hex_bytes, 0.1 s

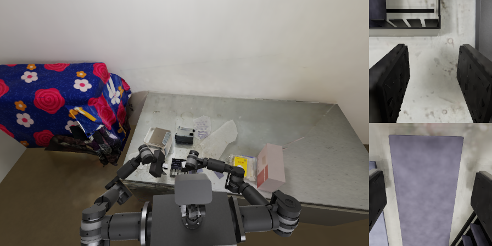R 59 1221 509, -1 100 6, -98 1 -21, 56. L -133 1157 481, 33 94 -5, -12 -1 -99, 31. Camera 1246, 0 79 62, 100 0 0

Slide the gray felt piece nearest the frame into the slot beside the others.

8078027F580080080059D800800800800800800A55
